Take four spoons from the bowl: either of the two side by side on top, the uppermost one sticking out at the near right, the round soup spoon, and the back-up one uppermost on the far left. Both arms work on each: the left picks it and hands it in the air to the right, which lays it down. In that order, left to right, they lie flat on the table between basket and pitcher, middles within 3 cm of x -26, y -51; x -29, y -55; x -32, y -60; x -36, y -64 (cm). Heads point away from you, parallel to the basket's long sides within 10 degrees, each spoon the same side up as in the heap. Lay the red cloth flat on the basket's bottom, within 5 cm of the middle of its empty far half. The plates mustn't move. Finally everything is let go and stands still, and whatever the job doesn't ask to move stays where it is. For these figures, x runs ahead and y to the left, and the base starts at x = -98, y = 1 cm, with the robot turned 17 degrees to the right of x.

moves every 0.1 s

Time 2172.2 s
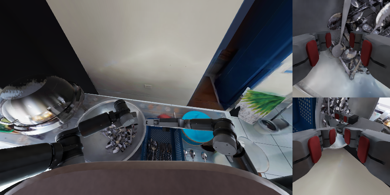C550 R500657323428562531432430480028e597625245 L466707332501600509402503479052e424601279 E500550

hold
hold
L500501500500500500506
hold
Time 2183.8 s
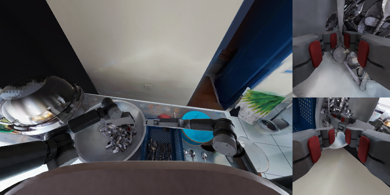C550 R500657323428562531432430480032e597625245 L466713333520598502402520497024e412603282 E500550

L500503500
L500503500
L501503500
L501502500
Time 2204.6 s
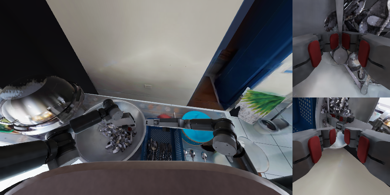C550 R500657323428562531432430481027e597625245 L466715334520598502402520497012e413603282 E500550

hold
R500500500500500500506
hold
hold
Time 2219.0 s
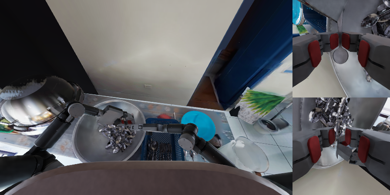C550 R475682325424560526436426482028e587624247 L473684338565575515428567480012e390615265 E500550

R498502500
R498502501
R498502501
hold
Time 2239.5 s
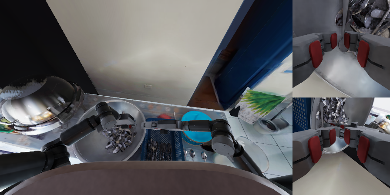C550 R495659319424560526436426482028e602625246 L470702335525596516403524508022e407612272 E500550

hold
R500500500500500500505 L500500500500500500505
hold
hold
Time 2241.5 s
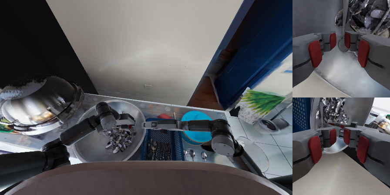C550 R495659319424559526436426482024e602625246 L470702335525596516403524508027e407612272 E500550

R500500500500500500505
hold
hold
hold
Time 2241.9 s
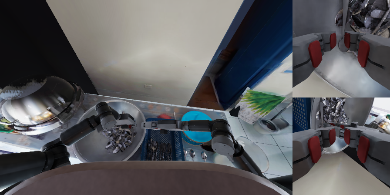C550 R495659319424560526436426482028e602625246 L470702335525596516403524508027e407612272 E500550

R500501500500500500505
hold
L500500500500500500505
R500500500501500500506
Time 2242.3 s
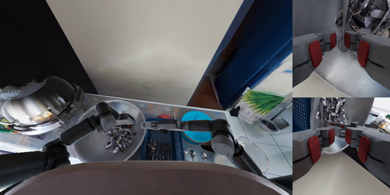C550 R495659319424560526436426482032e602625246 L470702335525596516403524508023e407612272 E500550

hold
hold
R500501500500500500505
hold
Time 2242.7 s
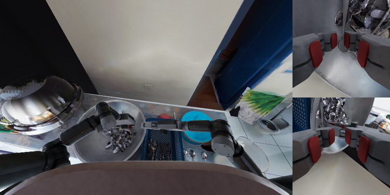C550 R495659319424559526436426482028e602625246 L470702335525596516403524508022e407612272 E500550

hold
L500500500500500500505
hold
hold
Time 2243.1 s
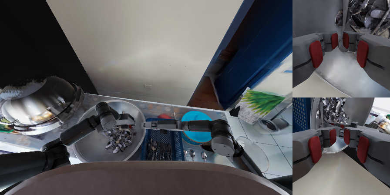C550 R495659319424559526436426481028e602625246 L470702335525596516403524508022e407612272 E500550

hold
hold
hold
hold
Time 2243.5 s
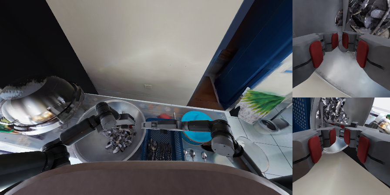C550 R495659319424559526436426482029e602625246 L470702335525596516403524508023e407612272 E500550

R500500500500500500506 L500500500500500500506
hold
hold
R500500500500500500505
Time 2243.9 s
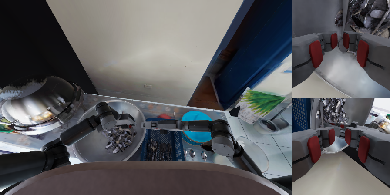C550 R495659319424559526436426481032e602625246 L470702335525596516403524508022e407612272 E500550

L500501500500500500505
hold
hold
R500500500500500500505
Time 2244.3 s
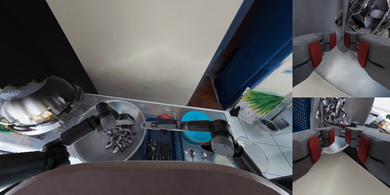C550 R495659319424559526436426481030e602625246 L470702335525596516403524508027e407612272 E500550

hold
hold
R500501500500500500505
L500500500500500500505
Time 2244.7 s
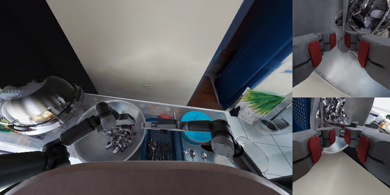C550 R495659319424559526436426481027e602625246 L470702335525596516403524508027e407612272 E500550

hold
R500500500500500500506
hold
hold
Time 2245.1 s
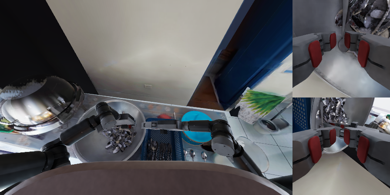C550 R495659319424559526436426481026e602625246 L470702335525596516403524508027e407612272 E500550

R500500500500500500506
hold
hold
R500501500500500500507
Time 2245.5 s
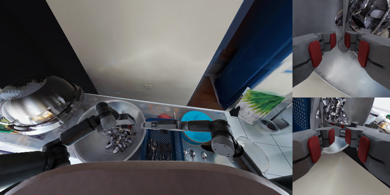C550 R495659319424559526436426481032e602625246 L470702335525596516403524508027e407612272 E500550

hold
hold
R500500501500500500506 L500501500500500500506
hold
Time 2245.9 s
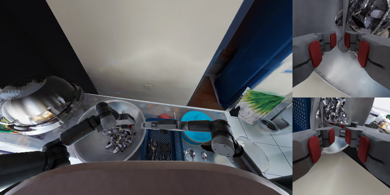C550 R495659319424559526436426481032e602625246 L470702335525596516403524508027e407612272 E500550

hold
hold
L500500500500500500505
hold
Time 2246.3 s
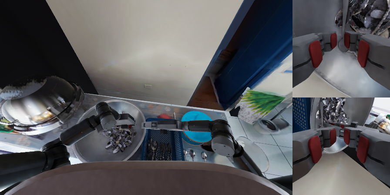C550 R495659319424559526436426481025e602625246 L470702335525596516403524508025e407612272 E500550

hold
L500501500500500500505
L499502501500499500525
L499502500500499500524
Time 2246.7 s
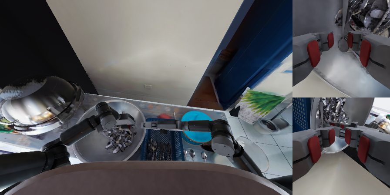C550 R495659319424559526436426481032e602625246 L470703335525596516403524508046e407612272 E500550

L499502500500500500508
L499503500
L498502501
R500500500500500500505 L498502500500500500507
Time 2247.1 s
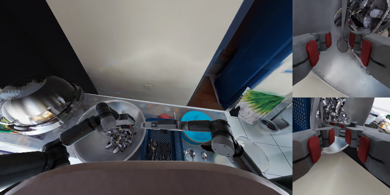C550 R495659319424559526436426481031e602625246 L469703335525596516403524508050e406613272 E500550

L499502500
L499503500
R500501500500500500506 L498503501500500500508
L498502500
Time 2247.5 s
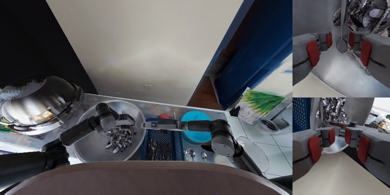C550 R495659319424559526436426481028e602625246 L469704335525596516403524508046e406613272 E500550

L499502500
R500500500500500500506 L499502500499500500506
hold
Le503502497
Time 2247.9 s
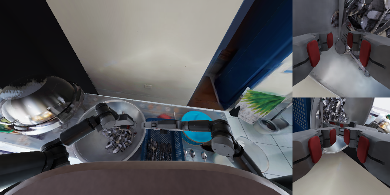C550 R495659319424559526436426481029e602625246 L468705335524596515403524507047e406613272 E500550

R500501500500500500505 L501501500501500500506e504503496
L501501500
hold
L500500501500500500506
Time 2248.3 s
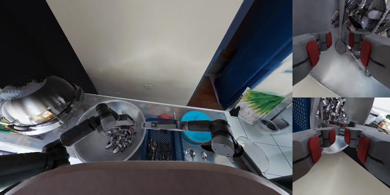C550 R495659319424559526436426481031e602625246 L468705335524596515403524507050e406613271 E500550

R500500500500500500505
hold
hold
R500501499500500500506
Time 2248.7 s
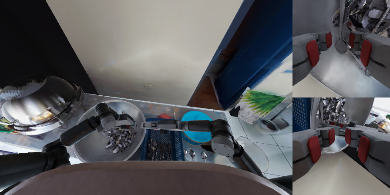C550 R495659319424559526436426481032e602625246 L468705335525596516403524507047e407613271 E500550

hold
hold
R500500500500500500506
hold
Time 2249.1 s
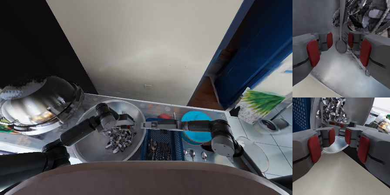C550 R495659319424559526436426481029e602625246 L468705335525596516403524507047e407613271 E500550

hold
L500500500500500500505
hold
hold
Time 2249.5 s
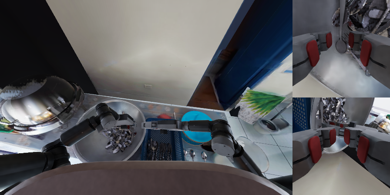C550 R495659319424559526436426481028e602625246 L468705335525596516403524507050e407613271 E500550

hold
hold
hold
hold
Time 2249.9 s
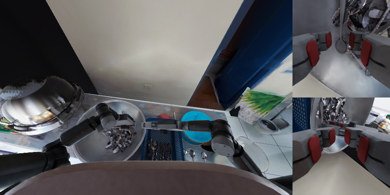C550 R495659319424559526436426481031e602625246 L468705335525596516403524507048e407613271 E500550

hold
hold
hold
R500501500500500500505
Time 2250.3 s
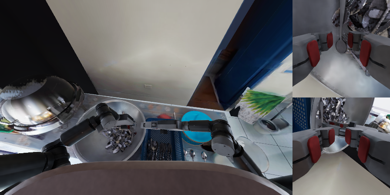C550 R495659319424559526436426481033e602625246 L468705335525596516403524507045e407613271 E500550

hold
hold
R500500500500500500507
hold
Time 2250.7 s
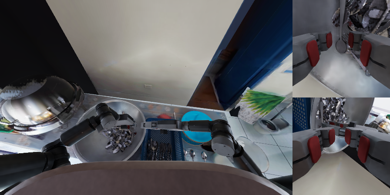C550 R495659319424559526436426481028e602625246 L468705335525596516403524507050e407613271 E500550

hold
R500501500500499500507
hold
hold
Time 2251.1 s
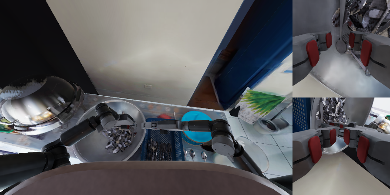C550 R495659319424559525436426481025e603625246 L468705335525596516403524507051e407613271 E500550

R500500500500500500505
hold
L499501500500500500505
hold
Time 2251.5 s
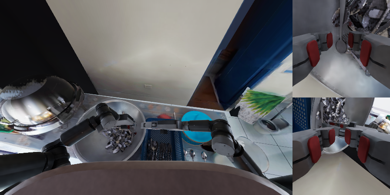C550 R495659319424559526436426481032e603625246 L468705335525596516403524507046e407613271 E500550

hold
L500500500500500500506
hold
R500501500500500500506
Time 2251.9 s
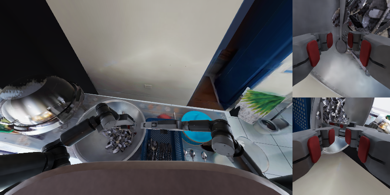C550 R495659319424559526436426481032e603625246 L468705335525596516403524507048e407613271 E500550

L500501500500500500507
hold
R500500500500500500505
L500500500500500500507
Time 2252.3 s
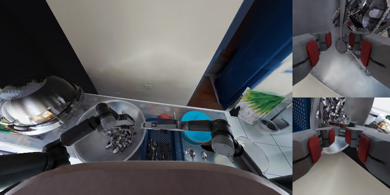C550 R495659319424559526436426481030e603625246 L468705335525596516403524507050e407613271 E500550

hold
hold
L500501500500500500508
hold
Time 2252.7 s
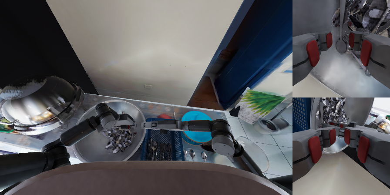C550 R495659319424559526436426481028e603625246 L468705335525596516403524507047e407613271 E500550

hold
R500501500500500500505 L500500500500500500506
hold
hold
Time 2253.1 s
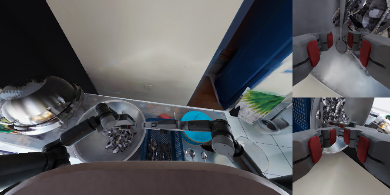C550 R495659319424559526436426481029e603625246 L468705335525596516403524507047e407613271 E500550

R500500500500500500506 L500501500500500500506
hold
hold
R500501500500500500505 L500500500500500500506
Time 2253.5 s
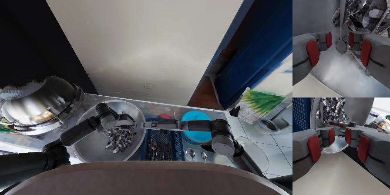C550 R495659319424559526436426481032e603625246 L468705335525596516403524507050e407613271 E500550

hold
hold
R500500500500500500505 L500500500500500500505
hold
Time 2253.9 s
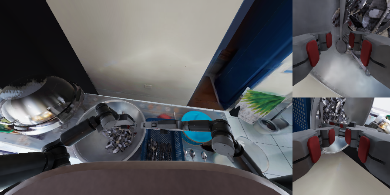C550 R495659319424559526436426481030e603625246 L468705335525596516403524507048e407613271 E500550

hold
hold
R500501500500500500505
hold
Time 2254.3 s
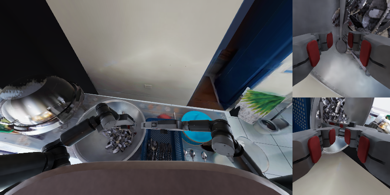C550 R495659319424559526436426481028e603625246 L468705335525596516403524507047e407613271 E500550

hold
R500500500500500500506
hold
hold
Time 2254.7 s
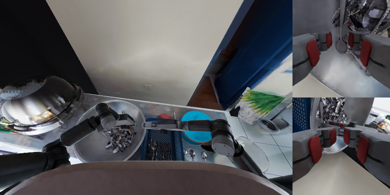C550 R495659319424559526436426481025e603625246 L468705335525596516403524507048e407613271 E500550

hold
hold
hold
hold
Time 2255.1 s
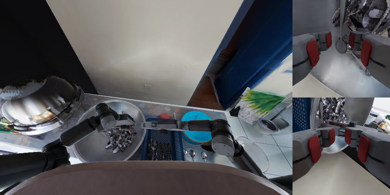C550 R495659319424559526436426481032e603625246 L468705335525596516403524507048e407613271 E500550

hold
hold
hold
R500500500500500500505
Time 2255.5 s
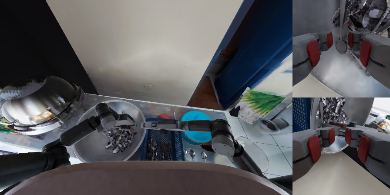C550 R495659319424559526436426481031e603625246 L468705335525596516403524507047e407613271 E500550

hold
hold
R500501500500500500507
hold
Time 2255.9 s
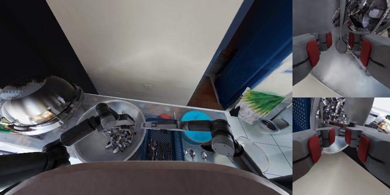C550 R495659319424559526436426481028e603625246 L468705335525596516403524507050e407613271 E500550

hold
R500500500500500500505
hold
L500501500500500500505
